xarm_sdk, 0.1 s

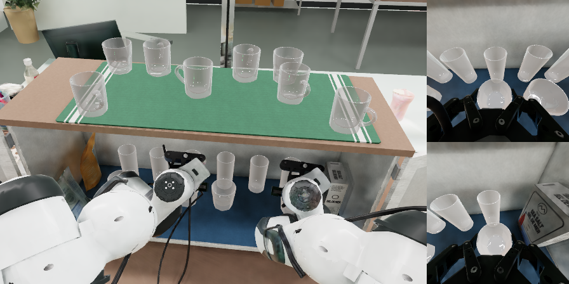R 614 -229 100, 71 -13 -69, -16 -99 1, 79. L 629 114 102, 72 -3 -70, -6 -100 -1, 80. Camera -177 1 903, 79 3 -61, 6 -100 2
right.set_servo_cartesian([613.6, -229.1, 99.9, 179.0, -46.1, -8.7])
right.set_gripper_position(767)
left.set_servo_cartesian([628.6, 113.9, 101.6, -179.4, -45.9, -3.6])
left.set_gripper_position(777)

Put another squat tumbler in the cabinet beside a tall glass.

right.set_servo_cartesian([612.2, -227.8, 101.3, 179.5, -45.7, -8.9])
right.set_gripper_position(374)
left.set_servo_cartesian([630.5, 112.5, 101.2, -179.9, -46.1, -2.9])
left.set_gripper_position(391)
